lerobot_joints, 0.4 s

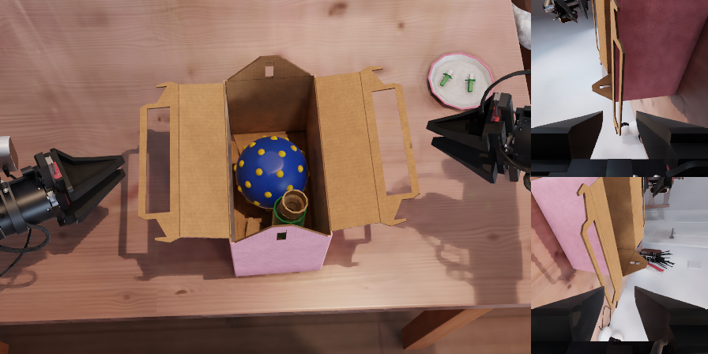R joints -7 81 58 -37 -61 33, 317 -189 228, 35 85 -40, 15 37 92, 34. L joints 12 82 32 17 74 -53, 313 199 174, 44 -88 -17, -2 17 -98, 37. Camera -2 29 885, 39 -2 -92, -4 -100 0
{"right_j1.pos": -7.5, "right_j2.pos": 80.5, "right_j3.pos": 57.9, "right_j4.pos": -36.5, "right_j5.pos": -60.8, "right_j6.pos": 33.4, "right_grip.pos": 39, "left_j1.pos": 11.7, "left_j2.pos": 81.5, "left_j3.pos": 31.7, "left_j4.pos": 16.5, "left_j5.pos": 73.6, "left_j6.pos": -52.8, "left_grip.pos": 42}

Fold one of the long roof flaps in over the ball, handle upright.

{"right_j1.pos": -8.9, "right_j2.pos": 81.0, "right_j3.pos": 49.9, "right_j4.pos": -22.2, "right_j5.pos": -65.3, "right_j6.pos": 33.8, "right_grip.pos": 40, "left_j1.pos": 11.7, "left_j2.pos": 81.5, "left_j3.pos": 31.7, "left_j4.pos": 16.5, "left_j5.pos": 73.6, "left_j6.pos": -52.8, "left_grip.pos": 41}
